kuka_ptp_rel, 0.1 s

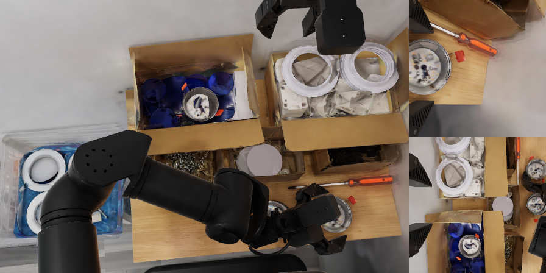R joints -133 -14 139 -47 -53 -69 95, 512 -110 383, 11 0 -99, 1 100 0, 56. L joints 97 170 64 -114 91 15 34, 230 -250 23, 17 -72 -68, -97 -22 0, 98. Camera 151 59 986, 29 -2 -96, -8 -100 0

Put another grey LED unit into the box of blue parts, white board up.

R: GRIP(56.0)
L: PTP_REL {A1 0.37, A2 0.22, A3 -0.08, A4 0.55, A5 -0.43, A6 -0.04, A7 -0.17}
L: GRIP(94.1)
